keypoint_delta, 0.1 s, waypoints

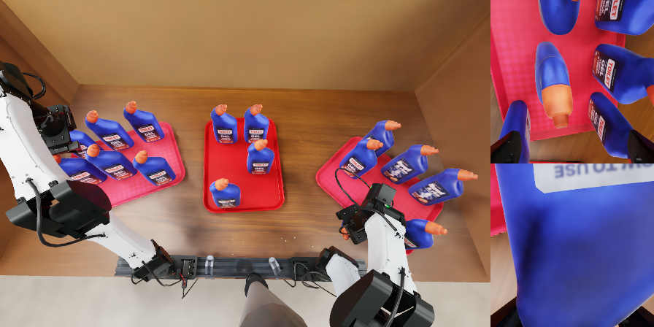R 358 764 123, 13 99 5, 41 -1 -91, 57. L -468 532 321, -12 97 20, -36 -23 90, 72. Camera 811, 1 91 42, 100 -1 0

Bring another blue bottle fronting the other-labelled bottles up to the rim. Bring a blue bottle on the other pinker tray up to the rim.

R528457514451497445434503528 L500499500498499503502502496
